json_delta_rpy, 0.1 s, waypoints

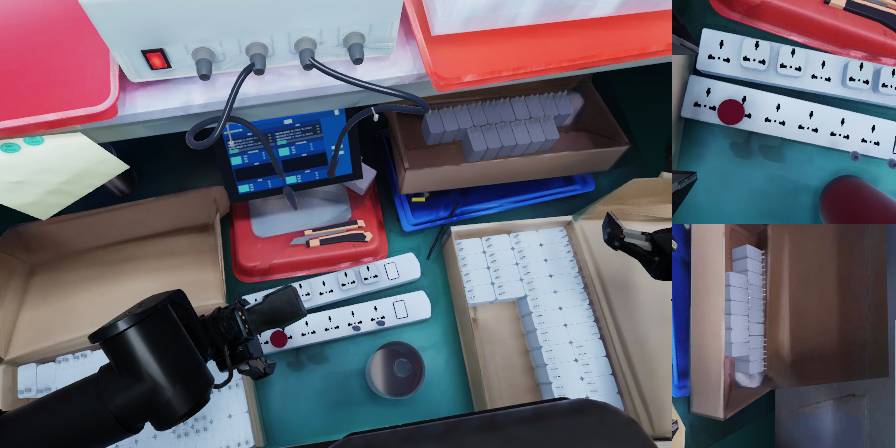R 367 -439 277, 88 -1 -47, -1 -100 0, 107. L 269 166 139, 8 -24 -97, -96 -27 -1, 85. Camera 167 51 918, 35 -5 -94, -14 -99 0

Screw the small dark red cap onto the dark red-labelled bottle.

{"right": {"position": {"x": -0.3, "y": -0.4, "z": 0.1}, "rotation": {"roll": 0.3, "pitch": 0.1, "yaw": 0.5}}, "left": {"position": {"x": 4.7, "y": -11.4, "z": -60.2}, "rotation": {"roll": 0.1, "pitch": 0.6, "yaw": -0.2}, "grip": 0.53}}
